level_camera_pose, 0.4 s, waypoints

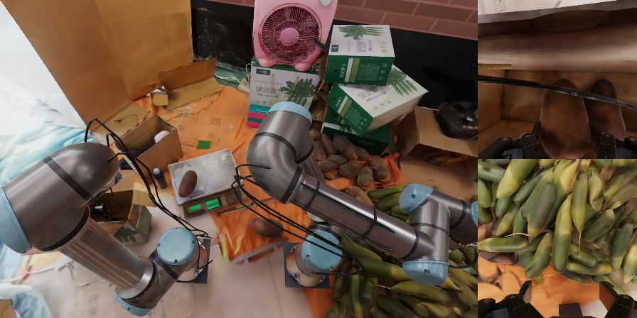R 560 826 195, 0 100 0, -12 0 -99, 84. L -579 1066 381, 13 99 1, -98 13 -12, 61. Camera 1211, 2 84 54, 100 -2 0
R640706299500600500488500401084 L355767345513599501402513488061

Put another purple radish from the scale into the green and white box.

R640706299500600500488500401085 L355768345513599501402513488020
